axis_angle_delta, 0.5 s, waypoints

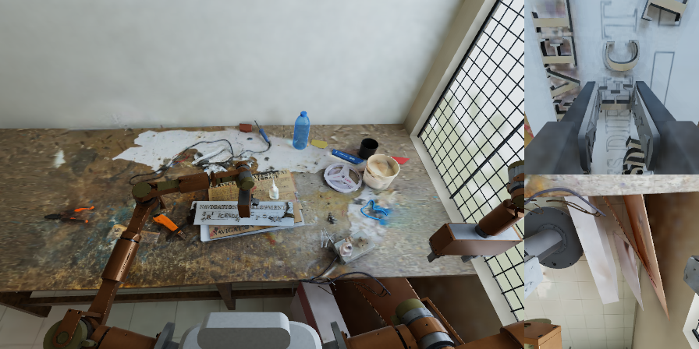R 196 -532 333, -1 2 -100, -1 -100 -2, 84. L 526 44 41, -3 -1 -100, -100 3 3, 16. Camera -85 -40 1053, 63 1 -78, 0 -100 -2

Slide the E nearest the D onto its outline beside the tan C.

right position: 0.0 0.0 0.0
left position: -0.2 -0.1 -0.3; rotation: -0.58 -0.41 0.70 0.1; gripper: 1.5
